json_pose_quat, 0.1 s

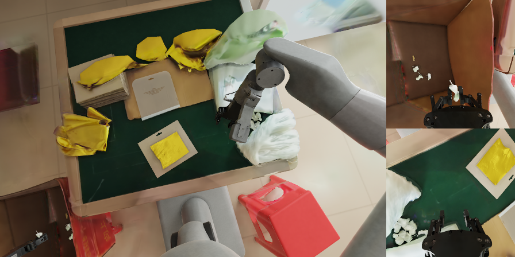R 391 -211 110, -24 31 -92, 45 87 17, 41. L 153 540 28, 16 -20 -97, 11 -97 22, 14. Camera 284 -70 703, 19 -4 -98, -24 -97 -1
{"right": {"position": [0.391, -0.211, 0.110], "rotation": [0.156, -0.217, -0.955, -0.127], "gripper": 0.041}, "left": {"position": [0.153, 0.540, 0.028], "rotation": [0.106, 0.990, 0.063, 0.073], "gripper": 0.014}}

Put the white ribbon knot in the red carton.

{"right": {"position": [0.399, -0.243, 0.103], "rotation": [0.116, -0.184, -0.971, -0.094], "gripper": 0.042}, "left": {"position": [0.145, 0.554, -0.004], "rotation": [0.076, 0.993, 0.062, 0.065], "gripper": 0.000}}
